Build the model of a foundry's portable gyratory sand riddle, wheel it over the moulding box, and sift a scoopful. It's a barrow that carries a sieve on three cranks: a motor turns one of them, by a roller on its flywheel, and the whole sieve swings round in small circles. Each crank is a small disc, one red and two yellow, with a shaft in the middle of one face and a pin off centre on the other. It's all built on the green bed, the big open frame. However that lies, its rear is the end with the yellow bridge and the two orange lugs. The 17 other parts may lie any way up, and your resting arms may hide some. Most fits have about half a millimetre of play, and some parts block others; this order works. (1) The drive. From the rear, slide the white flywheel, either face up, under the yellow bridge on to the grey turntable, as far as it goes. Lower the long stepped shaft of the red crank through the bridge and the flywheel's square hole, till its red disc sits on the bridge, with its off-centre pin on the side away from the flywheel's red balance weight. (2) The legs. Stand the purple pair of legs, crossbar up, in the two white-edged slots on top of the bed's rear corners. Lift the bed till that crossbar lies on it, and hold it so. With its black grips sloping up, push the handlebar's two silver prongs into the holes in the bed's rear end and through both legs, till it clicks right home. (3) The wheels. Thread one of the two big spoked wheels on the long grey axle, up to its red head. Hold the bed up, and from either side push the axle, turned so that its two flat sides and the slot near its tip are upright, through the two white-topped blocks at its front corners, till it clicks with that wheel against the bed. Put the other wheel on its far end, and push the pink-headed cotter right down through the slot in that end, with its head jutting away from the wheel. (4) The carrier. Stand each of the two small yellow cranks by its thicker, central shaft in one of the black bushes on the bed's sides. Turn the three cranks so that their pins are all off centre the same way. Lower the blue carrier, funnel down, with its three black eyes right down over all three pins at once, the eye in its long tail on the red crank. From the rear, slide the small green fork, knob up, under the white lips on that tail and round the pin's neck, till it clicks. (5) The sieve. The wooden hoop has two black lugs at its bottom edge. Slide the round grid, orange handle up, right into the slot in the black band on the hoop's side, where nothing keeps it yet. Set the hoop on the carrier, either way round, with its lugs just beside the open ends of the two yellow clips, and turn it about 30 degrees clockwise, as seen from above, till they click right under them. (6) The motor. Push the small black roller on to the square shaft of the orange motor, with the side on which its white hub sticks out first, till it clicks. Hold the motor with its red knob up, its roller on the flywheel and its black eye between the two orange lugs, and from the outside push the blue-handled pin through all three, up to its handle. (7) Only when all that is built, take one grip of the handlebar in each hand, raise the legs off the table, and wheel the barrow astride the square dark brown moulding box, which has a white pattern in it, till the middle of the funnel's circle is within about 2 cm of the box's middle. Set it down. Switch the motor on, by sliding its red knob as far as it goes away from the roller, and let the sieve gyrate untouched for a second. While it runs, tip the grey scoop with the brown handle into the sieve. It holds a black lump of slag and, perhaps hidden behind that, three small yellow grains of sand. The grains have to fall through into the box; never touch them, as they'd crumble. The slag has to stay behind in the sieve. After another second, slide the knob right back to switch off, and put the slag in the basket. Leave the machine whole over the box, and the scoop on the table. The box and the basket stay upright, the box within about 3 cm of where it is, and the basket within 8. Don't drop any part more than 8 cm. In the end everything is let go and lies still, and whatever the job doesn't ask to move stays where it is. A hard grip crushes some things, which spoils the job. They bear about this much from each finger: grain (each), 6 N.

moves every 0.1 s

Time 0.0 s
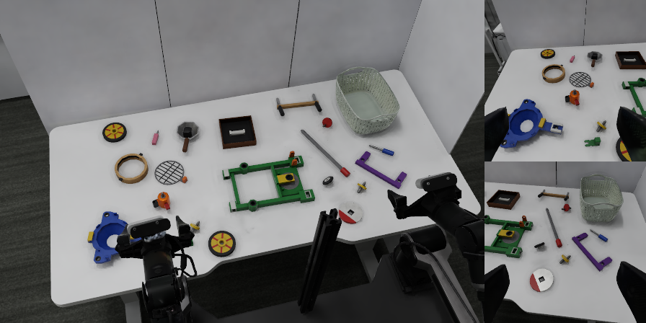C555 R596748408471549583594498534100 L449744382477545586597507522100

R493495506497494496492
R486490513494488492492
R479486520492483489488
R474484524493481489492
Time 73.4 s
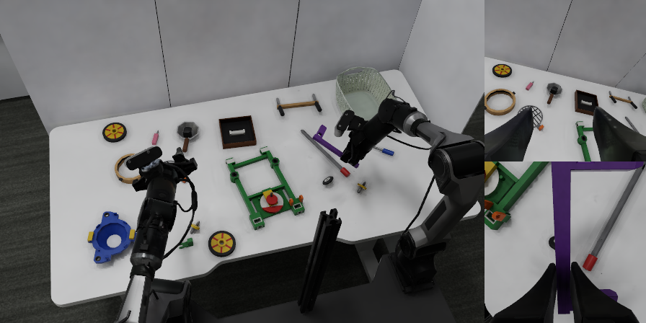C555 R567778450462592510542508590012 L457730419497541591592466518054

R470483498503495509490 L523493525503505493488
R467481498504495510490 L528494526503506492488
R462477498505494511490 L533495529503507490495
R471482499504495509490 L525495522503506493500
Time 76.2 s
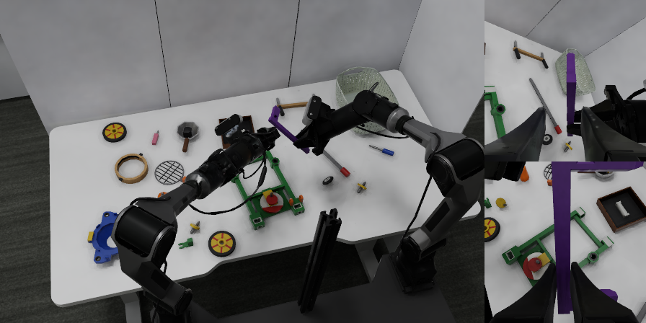C555 R533759448432573510521506597012 L516745445551541576570429491031

L511499503
L508498502
L506497501
L504496500
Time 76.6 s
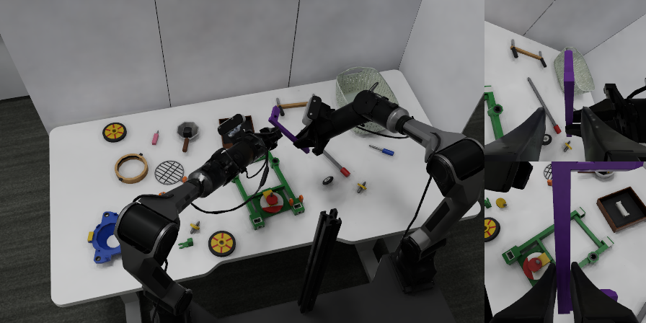C555 R533759448432573510521506598012 L518745445552541575570429490031

L504496500
L504496500
L504496500
L503497500
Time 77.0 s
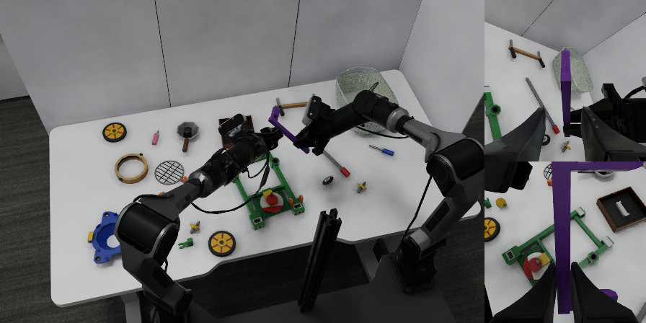C555 R533759448432573510521506598012 L518745445552540575570429490031

L502498500
hold
hold
hold
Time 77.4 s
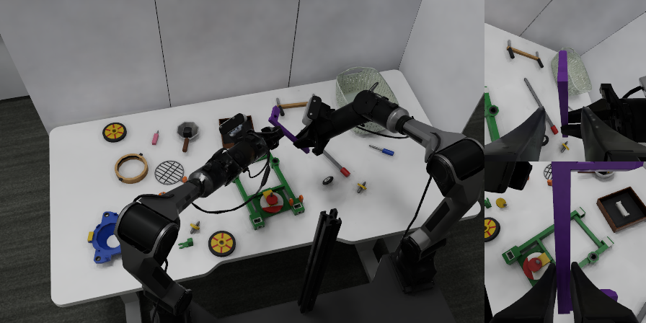C555 R533759448432573510521506598012 L519744445553540575569429489031

hold
L505504505500500499500
L508507510499500498500
L508507510
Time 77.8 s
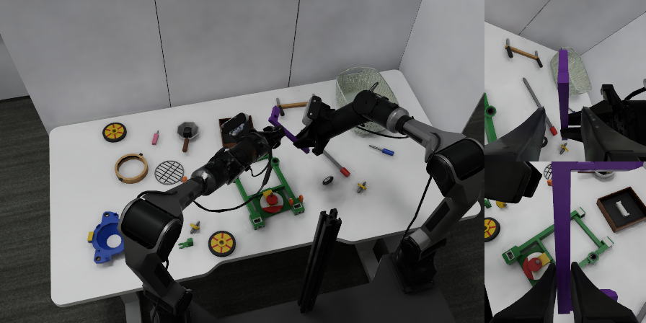C555 R533759448432573510521506598012 L520746447553540575568428490031

L507506509
L506504508
L506503508
L505502506
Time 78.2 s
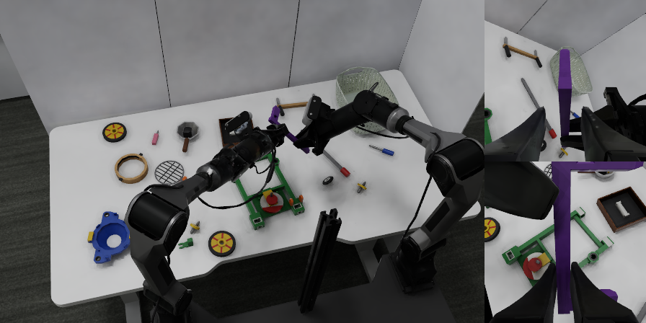C555 R533759448432573510521506598012 L522748450553540575568427490031

L504502506
L504502506
L504503506
L504502505
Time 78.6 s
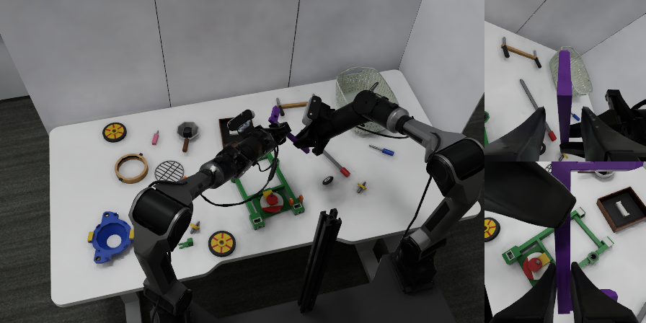C555 R533759448432573510521506598012 L524749452553540575568427490031

L502501503
hold
L500500500500499499469
L500500500500499499469
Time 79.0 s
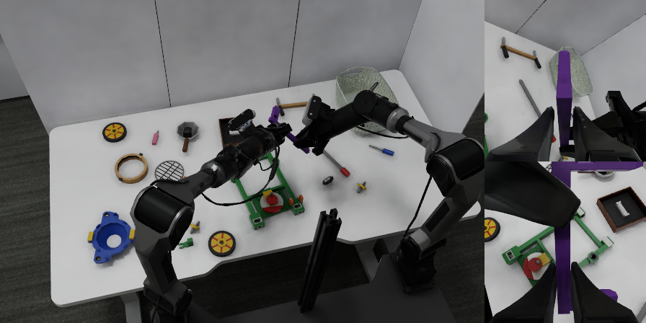C555 R533759448432573510521506598012 L524749453553539575568427490013

L500500500500500500484
L499501500500500500491
L499501500499500500491
L499501500500500500491
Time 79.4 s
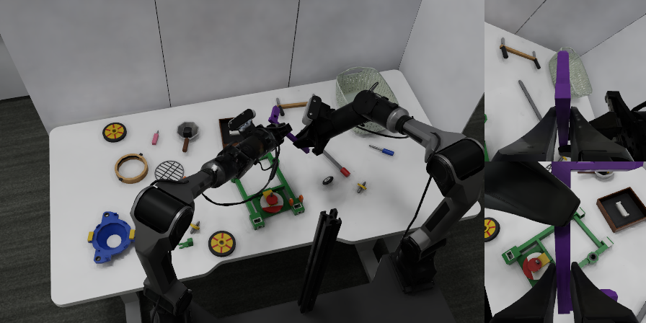C555 R533759448432573510521506598012 L524749453553539575568427490010

hold
hold
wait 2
R500500500500500500517
R500500500500500500517
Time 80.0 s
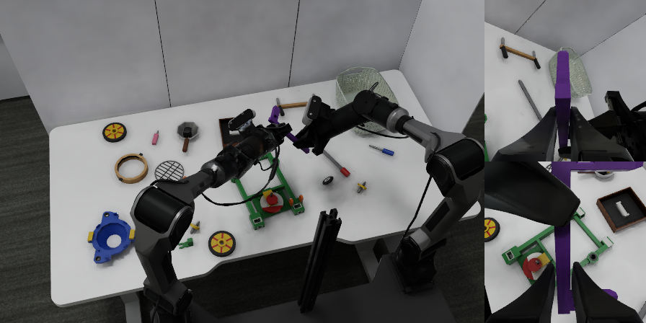C555 R533759448432573510521506598021 L524749453553539575568427490010

R500500500500500500512
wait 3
R507493499
R514485498
R519479496
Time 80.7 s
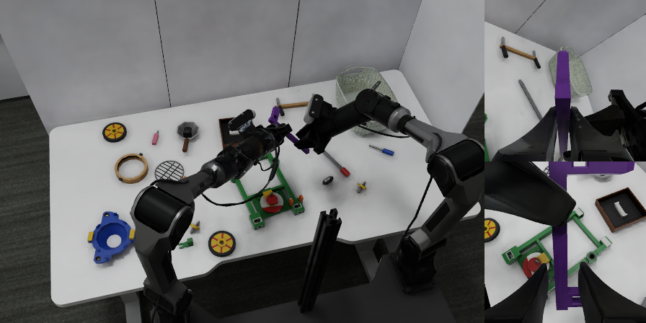C555 R535757448432572511522506597027 L524749453553539575568427490010

R523476494
R517483495
R511492496
R506497497
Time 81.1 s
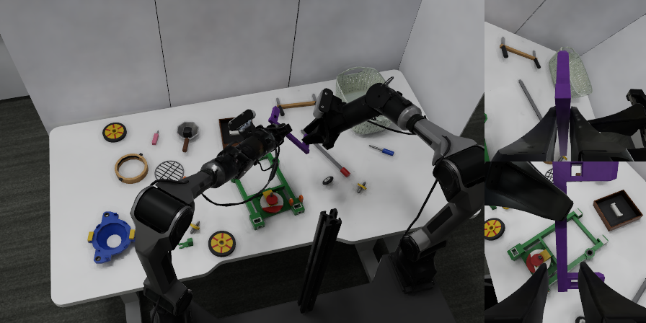C555 R538752448431572511522506597027 L524749453553539575568427490010

R505498498
R505498498
R505498498
R504498499
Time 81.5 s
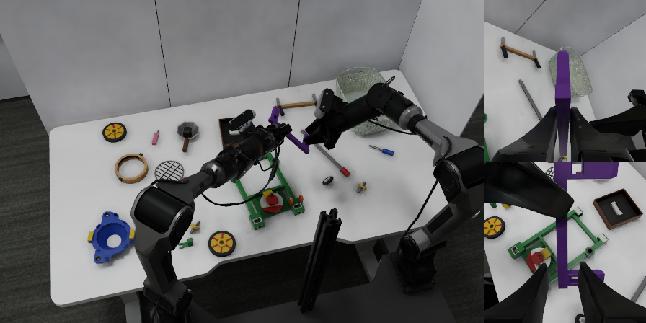C555 R539752447432572510521506598027 L524749453553539575568427490010

R502499499
hold
hold
hold
R514503502499507498500 L499506495493497496491
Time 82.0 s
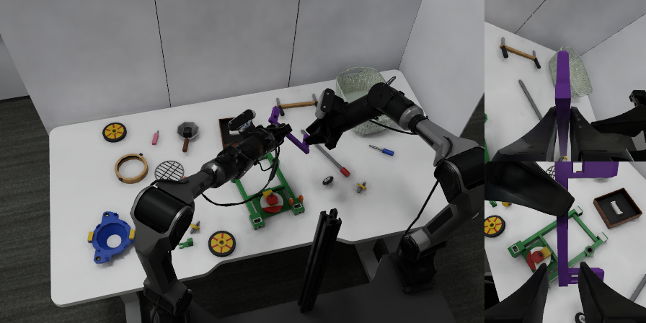C555 R540751447432573511522506597027 L524749453553539575568427490010

R528505504498515497500 L498513490487494493491
R538509505497521496500 L497518486481492490491
R541512505496523495500 L497520484479491489491
R542512507497524495500 L497519483479490489491
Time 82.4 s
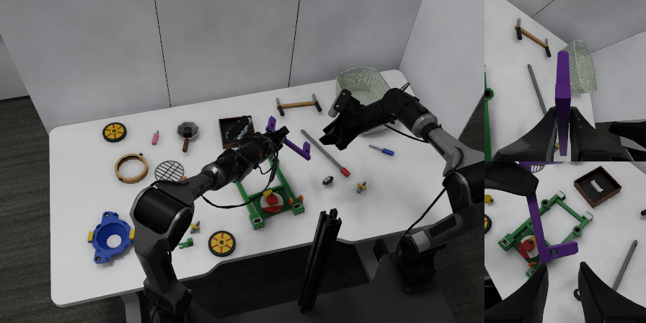C555 R552753448439576522542508591027 L523755449551547572560420509010

R543512508497525495500 L497519482479490489491
R543512508497525495500 L496519482479490489491
R543512507497525496500 L497519482479490489491
R543511507497524496500 L497519482479490489491
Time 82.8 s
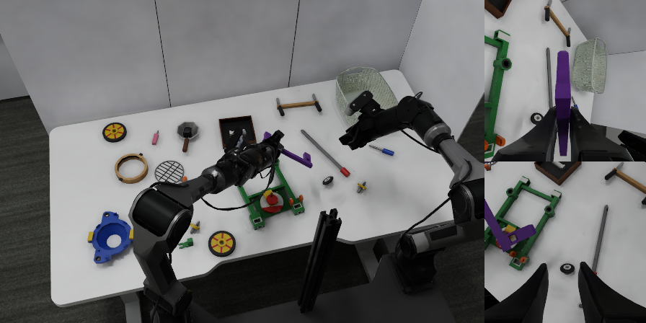C555 R566755450451580534565508576027 L522761445548556567547419534010

R543511507498524495500 L497518482479490490491
R543511507498524495500 L497518482479490490491
R543511507498524495500 L498519481479490491491
R529509506499517497500 L497519481479490491491
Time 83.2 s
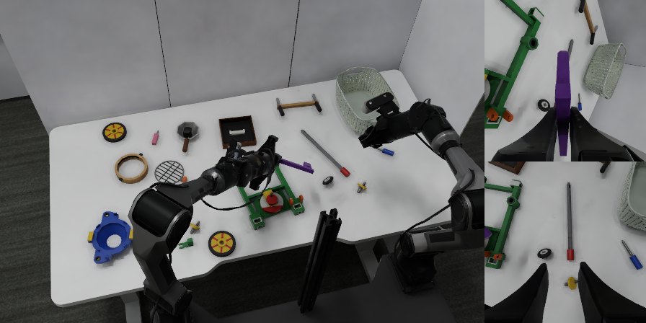C555 R580757451466584542583506556027 L521767440547564560532424556010

R515506504499509498500 L497519482479489491491
R505504503500503499500 L497519482479488491491
R502503502 L497519482479487492491
R501503502 L496520482478487492491
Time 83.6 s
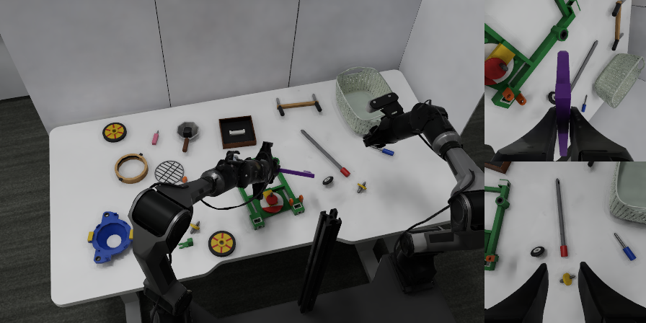C555 R582758451468585543585506552027 L520771436547570554518433572010

R501503502 L496522482478487493491
R501503502 L496523482478488494491
R501503501 L496523482478487494491
R500502500 L496522481478486494491
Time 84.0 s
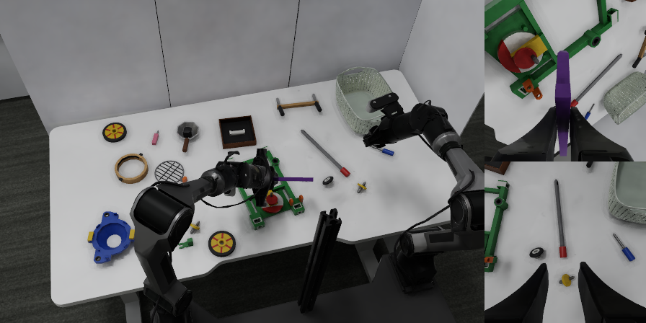C555 R582758452469584544586505551027 L519777431546578544500451587010

L496522481477486494491
L496522481477486494491
L496522481477486494491
L497516485484490496491
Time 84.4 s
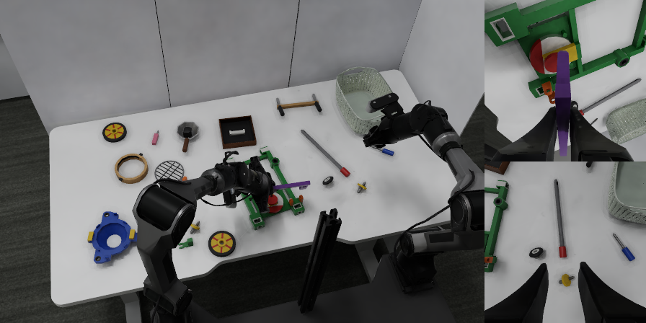C555 R582758452469584544586505551027 L518782427545582534483470594010

L498515485485491497491
L498514486485491497491
L498514485484491497491
L498511487488494498491
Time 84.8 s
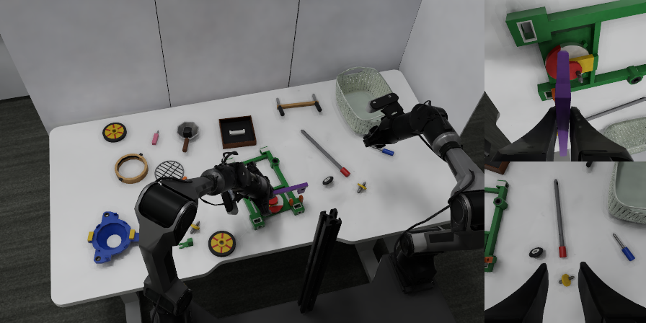C555 R582758452469584544586505551027 L517785424545585529472482594010

L499510488489495499491
L499510488489495499491
L498512487487494498491
L498511488487493498491
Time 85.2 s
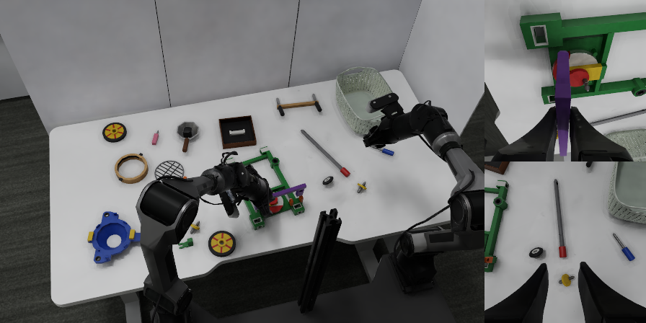C555 R582758452469584544586505551027 L517787423545586526466490593010

L499510488489495499491
L499507489491497499491
L500505491494499500491
L500504491495500500491
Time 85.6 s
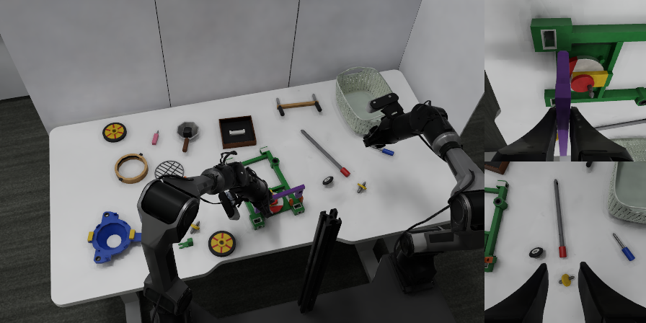C555 R582758452469584544586505551027 L517788422545586523462495592010

L500504492495500500491
L499504492496500500491
L500504493496500500491
L500503496
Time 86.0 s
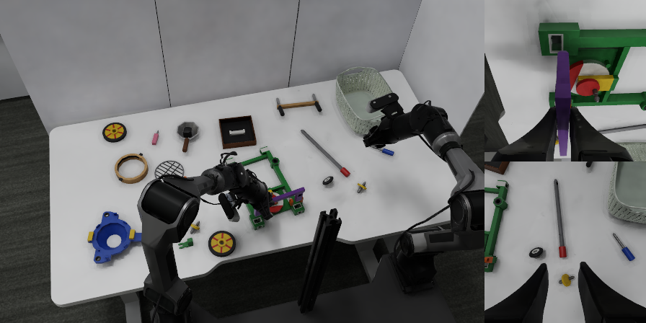C555 R582758452469584544586505551027 L517789421545587521463497593010

L500501498
hold
hold
hold
L500502500
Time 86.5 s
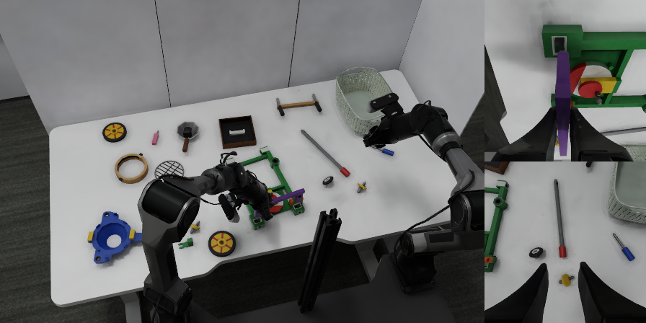C555 R582758452469584544586505551027 L517790420545587519463499593010

L500505499
L500508498499500500491
L500509498
L500506500
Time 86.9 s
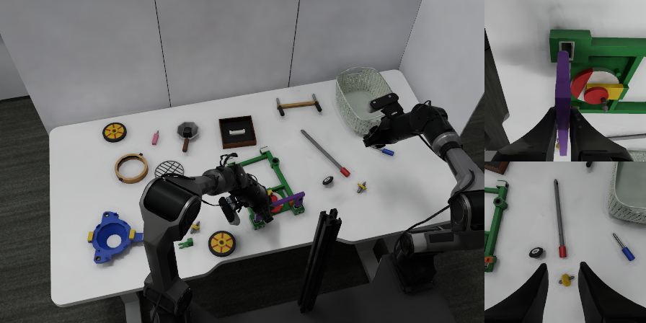C555 R582758452469584544586505551027 L517792419545588517462502592010

L500503501
L499501502
L499501503
L499501503
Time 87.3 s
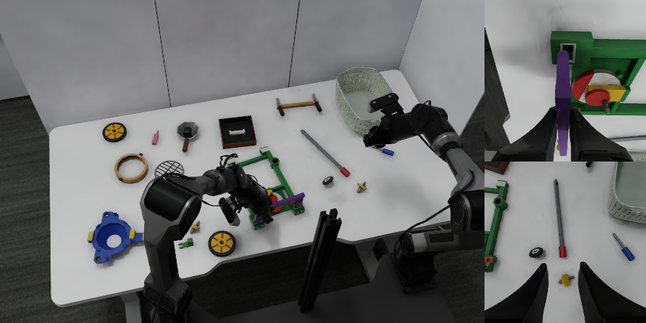C555 R582758452469584544586505551027 L517792419545588517462502593010

L500500502
hold
hold
hold
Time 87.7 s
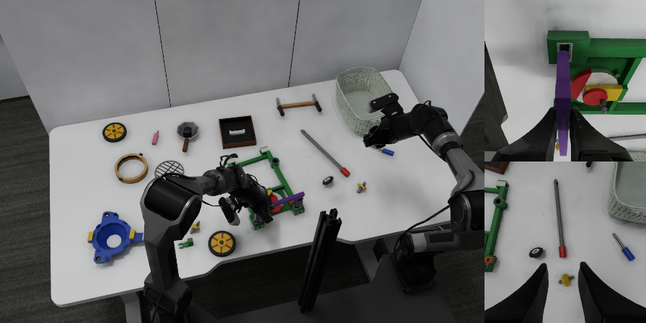C555 R582758452469584544586505551027 L517792419545588518462501592010

hold
L499501501
L500502501
L500503501
L500504500
L500504500
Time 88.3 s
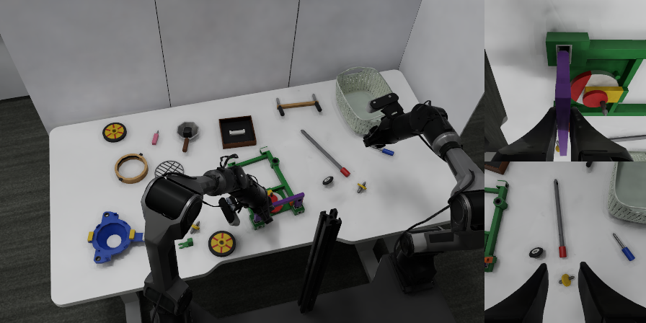C555 R582758452469584544586505551027 L517793419545588518462500593010

L500503500
hold
hold
hold
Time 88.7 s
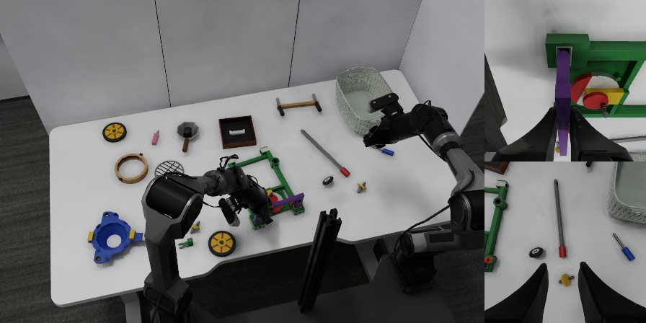C555 R582758452469584544586505551027 L517794419545588518462500593010

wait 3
L500501500
L500503500
L500504500
L500505500
L500506500
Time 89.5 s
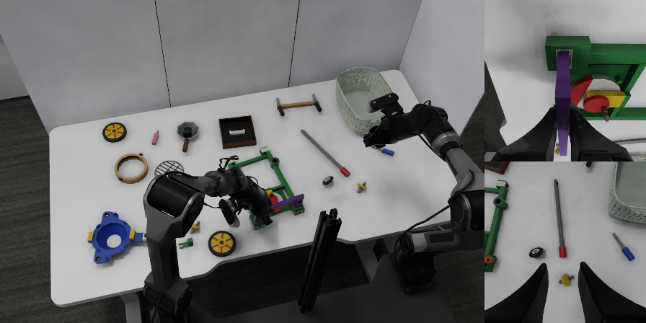C555 R582758452469584544586505551027 L517795419545588518462500593010

L500507500
L501507500
L501507499
L500505499
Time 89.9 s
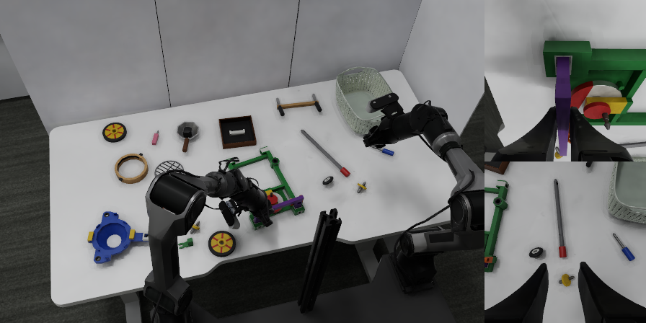C555 R582758452469584544586505551027 L517797419545588518462500593010

L500502500
hold
hold
hold
L500500500500501499520
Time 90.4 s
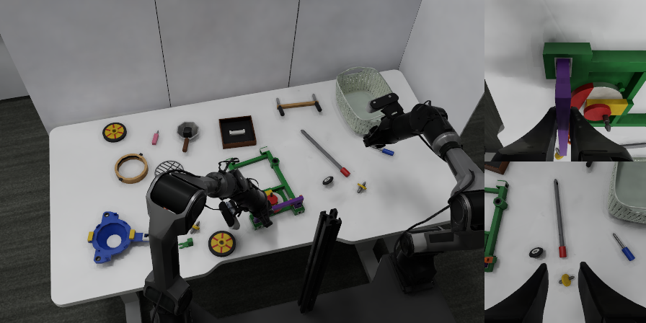C555 R582758452469584544586505551027 L517798419545587518462500593012

L500500500500501499520
L501500499500501500514
hold
hold
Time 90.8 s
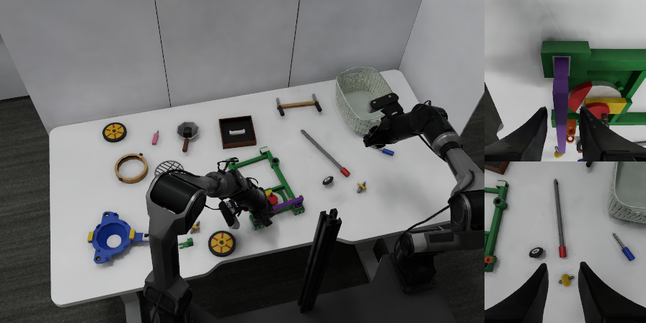C555 R582758452469584544586505551027 L517798420546587518462500593028

hold
hold
L497495498
L494490497
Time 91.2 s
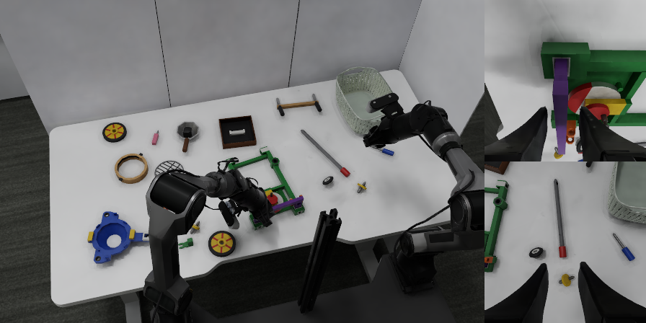C555 R582758452469584544586505551027 L516797420545587518462500593028

L489478496
L485468492
L488476493
L493487494
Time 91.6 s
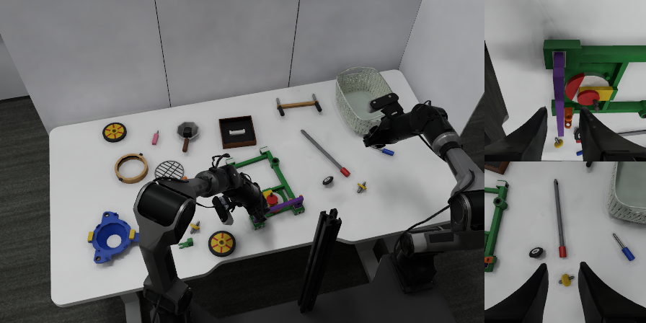C555 R582758452469584544586505551027 L513790419545587519462499593028

R491506511500502500500 L496496498500504502500
R482512521500504500500 L497498501502508505500
R476515529500506500500 L497497504503511507500
R481509525502505500500 L498497505503509506500
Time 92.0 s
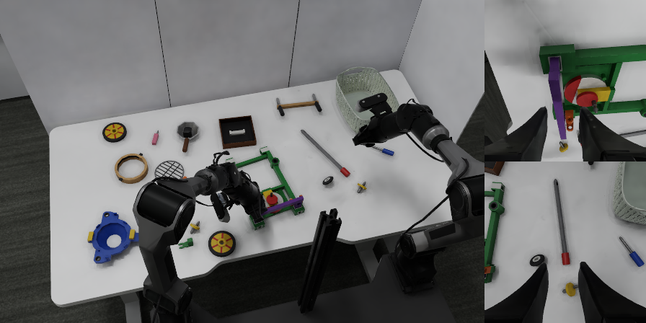C555 R577764457471586542588506548027 L511790419542589518470495595028

R480507527503505500505 L498498504503509506500
R477508530502505500505 L498498504503510507500
R474510534502506500500 L499498504503511508500
R480506527502505500500 L500498503502509507500
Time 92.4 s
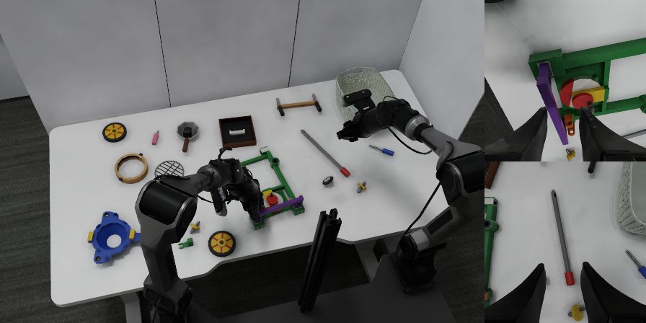C555 R570769465475586544590505543032 L510790421536592517480490597028

R480506527502505500500 L499498503503510507500
R477508529502505500500 L499499504503511507500
R473511533502506500500 L498498505503512508500
R479507526502505501500 L499498504503510506500
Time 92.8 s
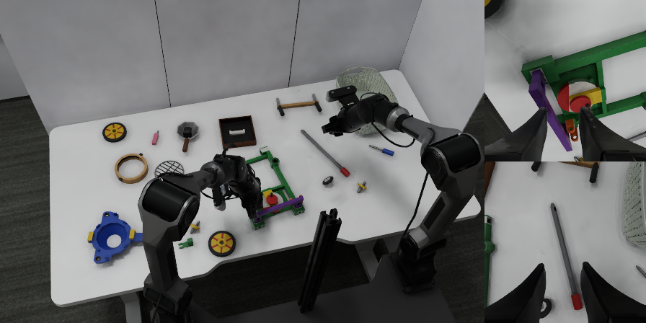C555 R564773472478587544592503538032 L509790422531594516489487599028

R479507526502505501505 L499498503503510507505
R476507529502505500505 L499498504503511508505
R472510533502505500500 L499498505503512508500
R478506526502504500500 L499498504503510507500
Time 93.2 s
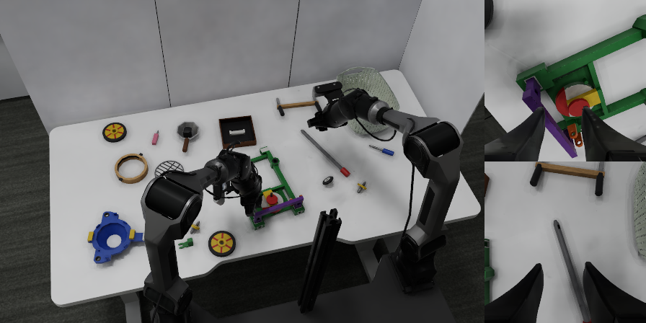C555 R556779482482587546595503532036 L508790424525596516502483599032

R479507525502504500500 L499498504503510507500
R477508528502505500500 L498498504503512508500
R474511531501506500500 L498498505504513508500
R480508523501505500500 L498498504503510506500
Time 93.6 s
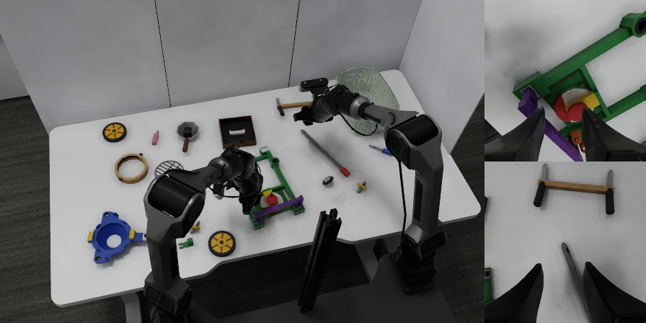C555 R548784491485587548596502527036 L507790425519597516514481597032

R481509522500505499500 L499498505503510507500
R479510525500505499500 L499498505503511508500
R475512529500506499500 L498497506504513509500
R482509521500504499500 L498497504503511507500
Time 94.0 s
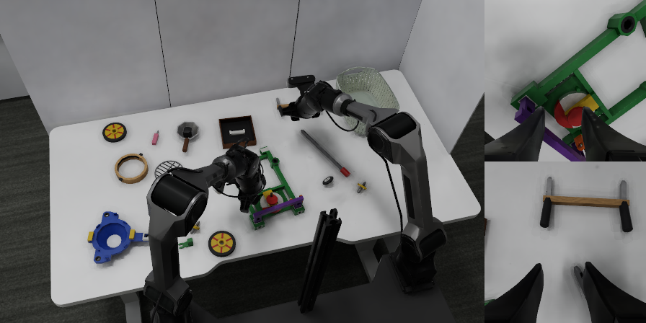C555 R540789499488587548598502522036 L506790426513598518526479594032

R482509521499505499500 L498497504503511507500
R480509524499505499500 L498498505503512508500
R476511528500506499500 L498498506504513509500
R482509520500505498500 L499498505503510507500
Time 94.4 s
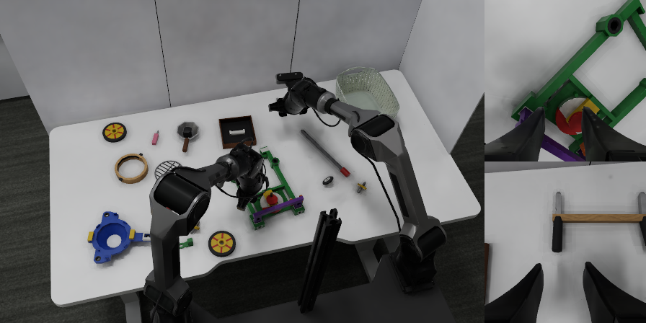C555 R533795507491587548599501516036 L505790428507598520538479590032

R491503510500503498500 L498497506504512509500
R498498503 L497497508505516511500
R501494502 L496497510506519513505
R501493501 L495497511506520514505
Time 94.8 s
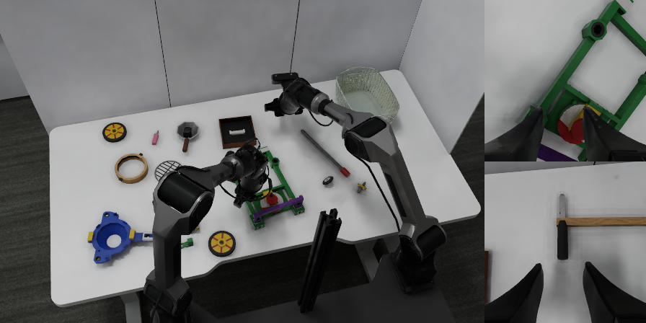C555 R531796509493587548599500515036 L504790430499597524554480582036

R501493501 L495497511507520515500
R501494501 L495498510507521515500
R501494501 L495498511507521515500
R500495501 L495498511506520515500
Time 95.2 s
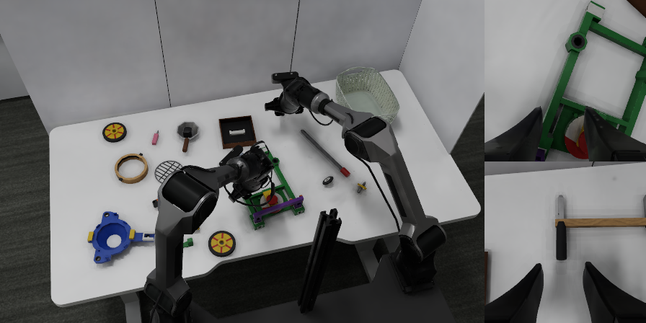C555 R532796509494587548599499515036 L502790434490594532574485566037

R500497501 L495500510506520515500
R500497500 L495501509506520515500
L495502508505518514500
L496503508505516512500
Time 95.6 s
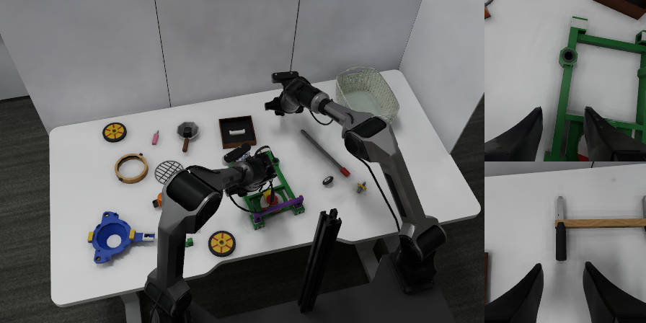C555 R532795509494587548599499514036 L500791436482590540587495550037

L498504506504513509500
L499505505503511507500
L501507503502507504500
L502508502502505502500
